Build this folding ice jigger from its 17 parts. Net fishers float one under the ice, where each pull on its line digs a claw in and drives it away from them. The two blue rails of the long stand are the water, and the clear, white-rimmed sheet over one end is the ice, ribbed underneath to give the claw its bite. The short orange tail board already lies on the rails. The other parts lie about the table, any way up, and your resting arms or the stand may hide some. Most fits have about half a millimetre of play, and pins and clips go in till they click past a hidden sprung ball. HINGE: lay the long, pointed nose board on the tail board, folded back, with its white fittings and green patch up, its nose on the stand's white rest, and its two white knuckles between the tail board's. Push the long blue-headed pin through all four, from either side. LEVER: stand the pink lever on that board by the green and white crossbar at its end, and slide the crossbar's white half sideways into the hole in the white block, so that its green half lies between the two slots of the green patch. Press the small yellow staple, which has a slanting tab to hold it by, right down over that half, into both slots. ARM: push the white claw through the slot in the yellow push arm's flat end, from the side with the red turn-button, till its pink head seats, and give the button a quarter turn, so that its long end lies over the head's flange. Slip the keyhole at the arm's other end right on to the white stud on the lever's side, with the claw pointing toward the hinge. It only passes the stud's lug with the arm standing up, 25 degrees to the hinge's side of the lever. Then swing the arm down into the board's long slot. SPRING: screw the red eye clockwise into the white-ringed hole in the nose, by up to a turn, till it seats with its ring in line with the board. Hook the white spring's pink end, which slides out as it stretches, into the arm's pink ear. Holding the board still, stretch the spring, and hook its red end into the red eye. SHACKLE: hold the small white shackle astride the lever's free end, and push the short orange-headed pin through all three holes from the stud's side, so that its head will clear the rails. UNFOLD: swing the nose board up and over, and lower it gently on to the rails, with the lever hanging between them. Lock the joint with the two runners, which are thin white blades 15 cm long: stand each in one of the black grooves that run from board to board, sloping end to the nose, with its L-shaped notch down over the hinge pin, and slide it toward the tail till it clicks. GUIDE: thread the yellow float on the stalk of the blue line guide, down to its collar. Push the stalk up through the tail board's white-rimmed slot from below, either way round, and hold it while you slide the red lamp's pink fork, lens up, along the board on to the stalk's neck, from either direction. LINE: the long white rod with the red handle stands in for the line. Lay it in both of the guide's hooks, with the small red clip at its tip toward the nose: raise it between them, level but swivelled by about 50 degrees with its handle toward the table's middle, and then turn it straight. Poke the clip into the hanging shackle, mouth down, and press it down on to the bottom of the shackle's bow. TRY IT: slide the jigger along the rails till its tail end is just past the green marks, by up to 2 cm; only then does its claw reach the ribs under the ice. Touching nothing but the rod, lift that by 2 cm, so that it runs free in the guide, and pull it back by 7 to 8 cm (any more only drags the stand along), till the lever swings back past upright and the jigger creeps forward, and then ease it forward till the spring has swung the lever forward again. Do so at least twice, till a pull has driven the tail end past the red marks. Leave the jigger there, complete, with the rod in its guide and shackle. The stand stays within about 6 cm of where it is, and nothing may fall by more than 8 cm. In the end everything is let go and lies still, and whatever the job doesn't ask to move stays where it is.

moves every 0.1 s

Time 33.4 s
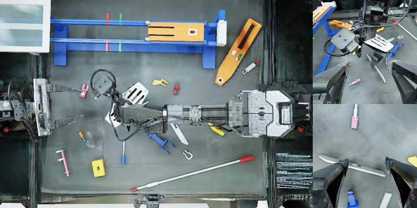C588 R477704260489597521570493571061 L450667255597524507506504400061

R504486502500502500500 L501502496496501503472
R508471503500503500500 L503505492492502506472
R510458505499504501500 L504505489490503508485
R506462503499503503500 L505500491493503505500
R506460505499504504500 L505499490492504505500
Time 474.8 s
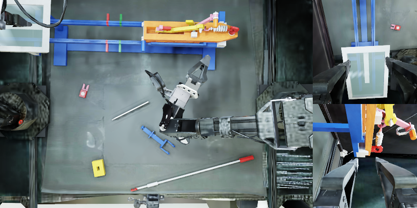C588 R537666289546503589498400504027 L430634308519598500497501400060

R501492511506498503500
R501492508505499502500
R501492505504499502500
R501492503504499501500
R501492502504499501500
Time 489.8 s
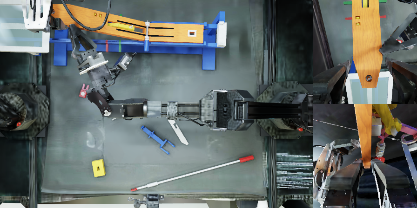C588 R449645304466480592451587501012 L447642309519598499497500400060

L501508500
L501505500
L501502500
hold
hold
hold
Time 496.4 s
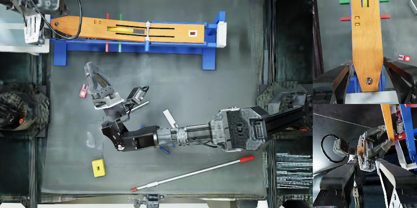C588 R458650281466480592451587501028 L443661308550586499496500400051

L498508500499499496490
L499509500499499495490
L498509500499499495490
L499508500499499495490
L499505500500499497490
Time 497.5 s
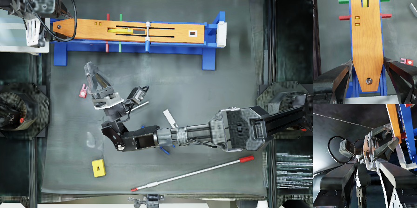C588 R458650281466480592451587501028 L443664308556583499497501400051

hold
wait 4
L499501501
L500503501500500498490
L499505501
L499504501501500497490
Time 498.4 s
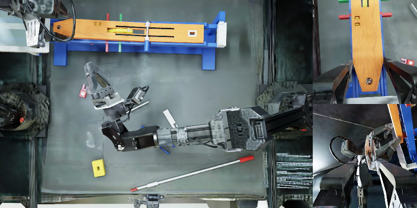C588 R458650281466480592451587501028 L442665308558582499497501400051

L500503500
L500503500
L500503500500500498490
L500503500
L501503500
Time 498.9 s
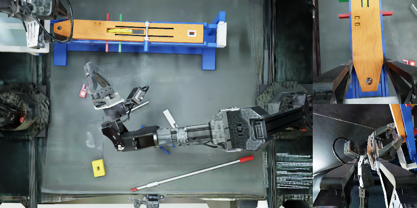C588 R458650281466480592451587501028 L442667308560580499497502400051

L501502500500500498490
L501503500
L501503500
L501502500499500498490
L501503500
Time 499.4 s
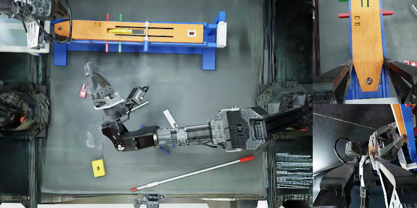C588 R458650281466480592451587501028 L442668308561579499496502400051

L501503499
L501504500499500498490
L500500500500500500490
L500500500
hold
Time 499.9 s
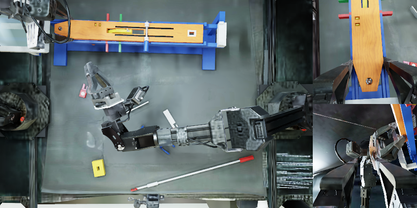C588 R458650281466480592451587501028 L442668308563578499496502400051

hold
hold
L500500500500500500514
L500500501500500500510
L500499501500500500509
hold
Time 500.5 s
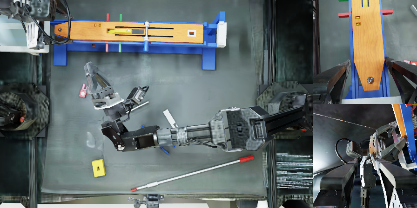C588 R458650281466480592451587501028 L442668308562578499496502400060

hold
hold
hold
hold
hold
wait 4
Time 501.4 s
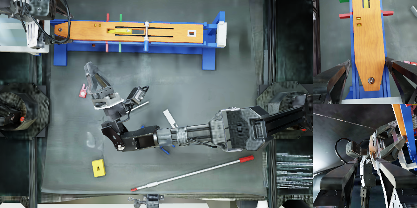C588 R458650281466480592451587501028 L442668309563578499496502400060

R509508493492501499512 L491489500
R517514487485501499512 L483477500
R523517479480501499506 L485471498500500502500
R525519474478500499500 L492472496501501503500
R526521474478501500500 L502481489502503506500
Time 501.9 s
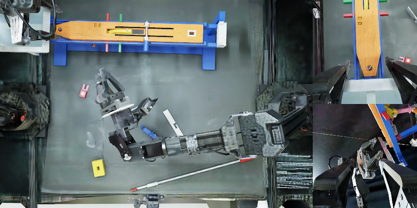C588 R465656276468503595451585481039 L437658309561579500498501400060

R526523477478502499500 L507490484502505509500
R527523478478503499500 L514496475504507514500
R527522478478503499500 L516499469506509518500
R526523477478504499500 L518499465510510519500
R526524477478504499500 L518499465512511518500
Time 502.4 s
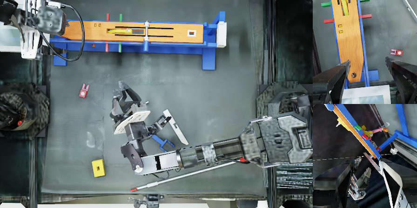C588 R475663269472531591450576459039 L442657299543590500490504401060

R527524476479504499500 L517499466515511516500
R527524477479505499500 L517500467518511514500
R527525476479505499500 L517499468520511511500
R527525476479506499500 L518497468521512508500
R527525476479506499500 L518497470521513505500
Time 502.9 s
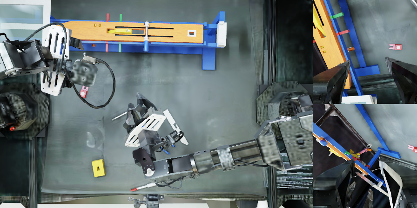C588 R487672259479560577445557440039 L451657282524595519472526407060

R528524476479507499500 L518497471522514502500
R528525475479507499500 L519498471521514499500
R528525475479508499500 L518501472521515498500
R528525476479509498500 L516502473520515497500
R528525476479509498500 L516502473519516495500
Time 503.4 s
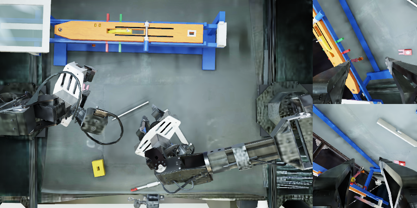C588 R497680249486581556437537431039 L460655269533586540457551426060

R528525477480509498500 L516502473517517493500
R529526478480510498500 L516502474516517492500
R529526480480512498500 L515501475514517490500
R528525481480513498500 L515500475514518489500
R529525481480513497500 L515500474512519488500
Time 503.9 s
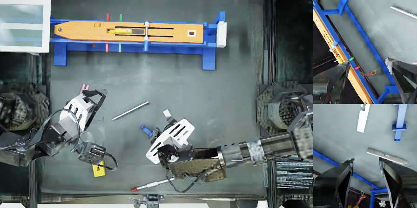C588 R508688240492595532428517433039 L467655258554571545450570449060

R528526481480513497500 L515500474511520488500
R528525481481513496500 L514500475509520488500
R526523482483513496500 L513500477507518490500
R521519486487510496500 L510499482506514492500
R516520491491508497500 L507500485504511494500
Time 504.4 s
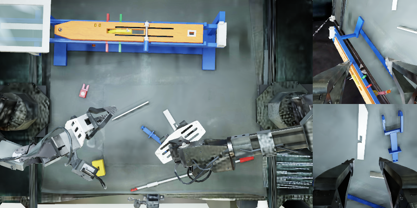C588 R516694233497599510419503441039 L473655249573557537452582468060

R513521493493507497500 L504501488503510495500
R511521495494506497500 L503502490503508496500
R511519496495505497500 L503502491503507497500
R510518496496505497500 L502502491503507497500
R509517497497505497500 L501503492502506498500
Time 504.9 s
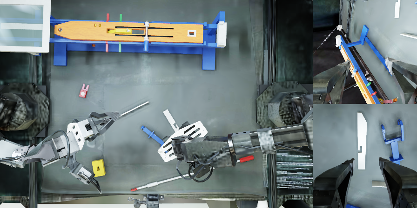C588 R518699231497600504417500445039 L475654246579553531454585474060

R509516497497505496500 L501502492502506497500
R510517496496504496500 L501502491502506497500
R510517498497504496500 L501502492502505498500
R508515499498504496500 L500502494502504499500
R508513499498503496500 L499504496502502500500
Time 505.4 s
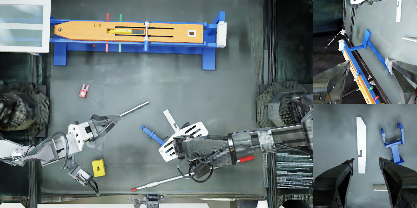C588 R519700230497600502416498446039 L476654245582550528455586477060

R508512500499503496500 L498503497
R507512499499503496500 L498503496
R508511500499502496500 L499503496502502501500
R506510500499502497500 L499502497
R504508501499502498500 L499502499
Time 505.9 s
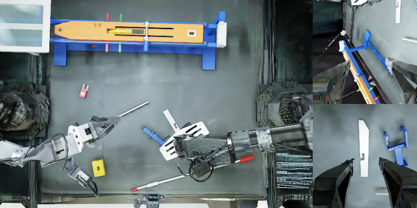C588 R521702230499600501415500448039 L476654244582550527455586478060

R502505500 L499502499
R501503500
R500501499
hold
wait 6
R500507501
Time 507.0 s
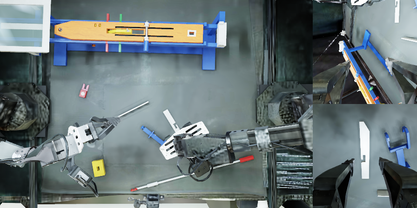C588 R521704230500600500414500448039 L476655243582550528454586479060

R501513500
R501517501
R501515501
R501513501
R501511501501500499500
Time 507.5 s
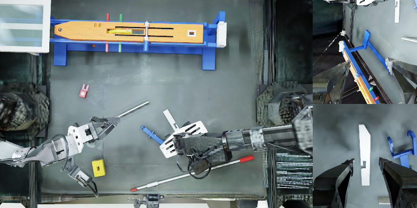C588 R521709230500600500414500448039 L476655243582550528454586479060

R501510502
R501508501
R501508501
R501509501
R501506501
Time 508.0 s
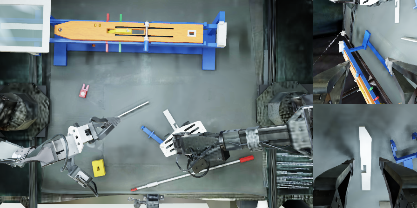C588 R521713230500600500414501449039 L476655243582550527454586479060

R500503501
R501502501
R501502501
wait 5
R501502500
R500502500
R500502500
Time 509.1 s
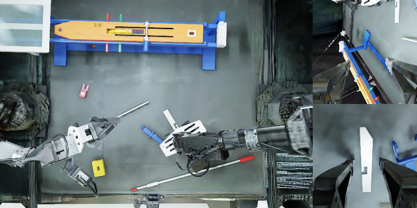C588 R521714231501600501414501448039 L476655243582550527454586479060

R500502500
R500502500
R500502500
R500500500
R500500500
R499498500
R500498500
R500497500
R500496500
R500495500
R500496500
R499496499
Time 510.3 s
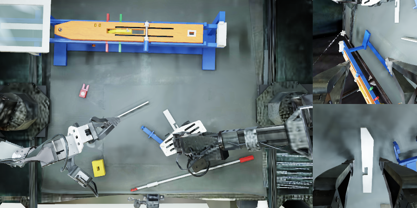C588 R522714231501600501414502448039 L476655243582550527454586479060

R499496499
R499496500
R499495499500500501461
R498495499500500501461
R498496499500500501476
R497496499500500501485
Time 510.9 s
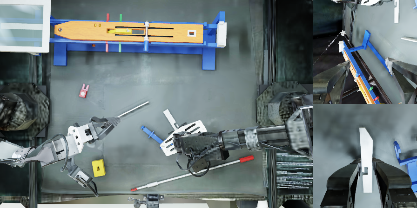C588 R522714231502600501414502449016 L476655243582550528454586479060

R498497499500500501485
R498497499499500501485
R498498500
R498499499
hold
hold
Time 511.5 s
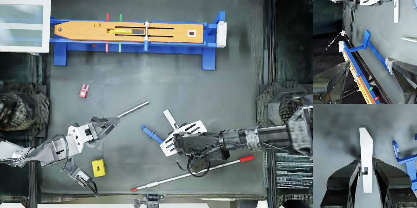C588 R522713231501600501414501449016 L476655243582550528454586479060

hold
hold
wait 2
R500486500500501501490
R499471499499502501490
R498463499499502502490
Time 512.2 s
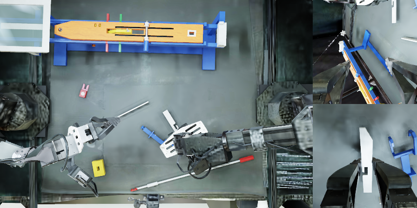C588 R521707230500600500414500449016 L476655243582550528454586479060

R493464500497508504490
R487465502494514507490
R483467503493517509490
R482468505492518509490
R482469503492517509490
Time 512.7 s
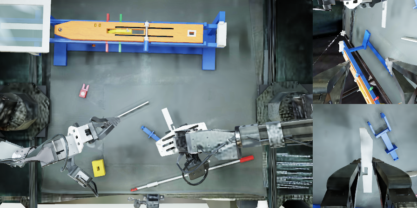C588 R516693231489599492406487468016 L476655243582550528454586479060

R481469503492518509490
R481469502491517510490
R481468502491517510490
R481468502490517509490
R480468503490517509490
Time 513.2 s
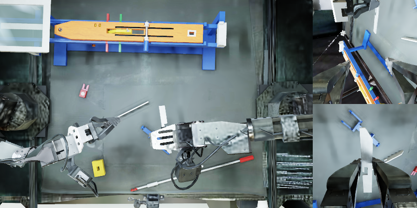C588 R508680232473595484404472495016 L476655243582550528454586479060

R481469503490516509490 L512508500500500499464
R483472502492513508490 L522513500500500498464
R486478502493511506490 L525516502500500499478
R490485501495507505490 L518508504
R492487501496506504490 L516504502
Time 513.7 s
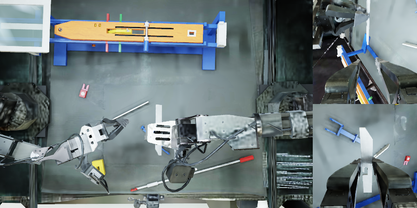C588 R503672232463591481407464512016 L482660243582550527454587480025

R492487501496506504490 L516504501
R492487501496507504490 L515504502
R492487501496506504490 L514503502
R493490500496505503490 L512501502
R494491501496504502490 L511500502
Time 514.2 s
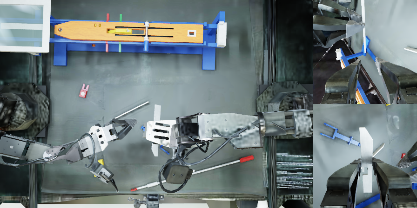C588 R501668232458588479410462520016 L487664243583550527454587480025

R494492502497505502490 L510500502
R495491502497505502490 L510500503
R495492501497504502490 L510500503
R496493501498503502490 L507498503
R496495501499502502490 L505496503
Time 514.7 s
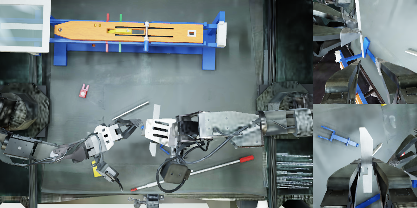C588 R500666233456587478411461524016 L490666243583550527454587480025

R497495500 L503495502
R497496500 L503496503
R497496500 L503495503
R498497500 L503495503
R499498500 L502497502
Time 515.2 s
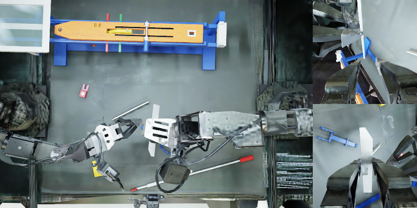C588 R499665233455587478412460525016 L491665243583549527455587480025

L501498502
hold
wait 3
L508503502
L514506504
L516507505
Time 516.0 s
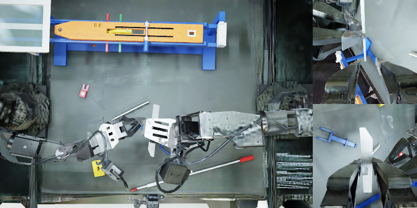C588 R499665233455586478412460525016 L494666244583549527455587478025

L514506504500500501500
L511505502
L509504502
L509503502
L507502502
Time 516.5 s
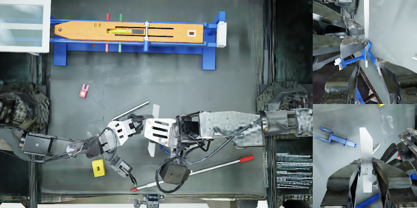C588 R499665233454586478412460525016 L498668246582550527455586478025

L507503502
L507503502
L505501501
L502500502
hold
